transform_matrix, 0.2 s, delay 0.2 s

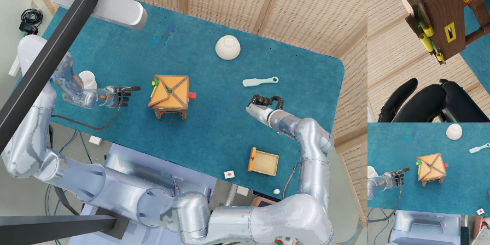R 447 -347 350, 82 -42 -38, -16 48 -86, 0, tips -15 94 103, -39 100 139, -39 76 93, -50 75 74, -64 75 60. L 380 126 192, 79 -58 -16, 18 48 -86, 28, tips 11 94 121, 34 114 148, 30 72 85, 43 78 70, 57 75 56. Camera 7 -193 1224, 28 10 -95, 34 -94 0
right matrix: -0.545 -0.157 0.823 0.447 -0.771 0.480 -0.419 -0.347 -0.329 -0.863 -0.382 0.350; gripper: 0.000; thumb: -0.015 0.094 0.103; index: -0.039 0.100 0.139; middle: -0.039 0.076 0.093; ring: -0.050 0.075 0.074; little: -0.064 0.075 0.060
left matrix: -0.580 0.178 0.795 0.380 -0.654 0.479 -0.585 0.126 -0.485 -0.859 -0.161 0.192; gripper: 0.028; thumb: 0.011 0.094 0.121; index: 0.034 0.114 0.148; middle: 0.030 0.072 0.085; ring: 0.043 0.078 0.070; little: 0.057 0.075 0.056

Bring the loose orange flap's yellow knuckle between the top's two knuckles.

right matrix: -0.545 -0.156 0.823 0.447 -0.771 0.480 -0.419 -0.347 -0.330 -0.863 -0.382 0.350; index: -0.039 0.099 0.139
left matrix: -0.549 0.138 0.824 0.374 -0.690 0.482 -0.540 0.107 -0.472 -0.865 -0.169 0.186; gripper: 0.029; ring: 0.043 0.079 0.070
